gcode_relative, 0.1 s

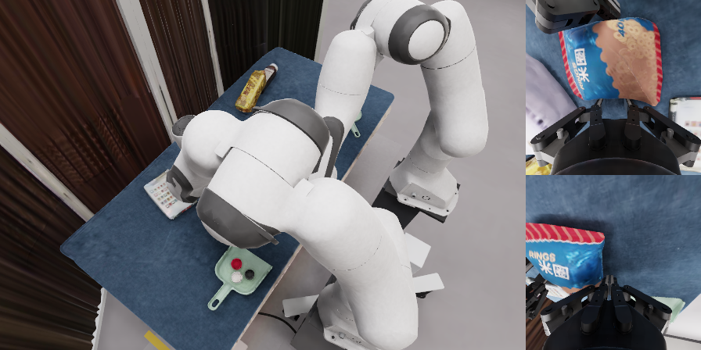R 376 175 28, 27 42 -86, -96 22 -20, 1. L 522 132 29, -6 -20 -98, 34 92 -21, 40. Camera 75 522 936, 32 -45 -83, -81 -58 0

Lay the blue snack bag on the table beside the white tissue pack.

T1 G91 G1 X-1.8 Y1.3 Z0.6 A-0.1 B0.2 C0.1 S0.4
T2 G91 G1 X0.6 Y0.0 Z0.8 A0.0 B0.0 C0.0 S40.2
